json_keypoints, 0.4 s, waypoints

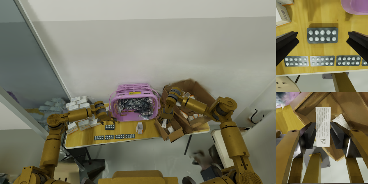R 509 -219 147, 17 -4 -98, -20 -98 1, 28. L 544 254 73, 16 0 -99, 3 -100 0, 89. Camera -84 -6 1234, 65 0 -76, -1 -100 -1
{"right": {"points": [488.3, -213.7, 265.4, 513.6, -195.0, 147.1, 503.8, -242.4, 147.5]}, "left": {"points": [525.0, 253.6, 191.5, 545.4, 199.2, 73.2, 541.8, 308.1, 72.7]}}

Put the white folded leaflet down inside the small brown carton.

{"right": {"points": [496.1, -230.4, 261.9, 522.8, -215.4, 143.6, 508.9, -259.3, 143.8]}, "left": {"points": [525.0, 253.6, 191.2, 545.4, 198.3, 72.9, 541.7, 309.2, 72.4]}}
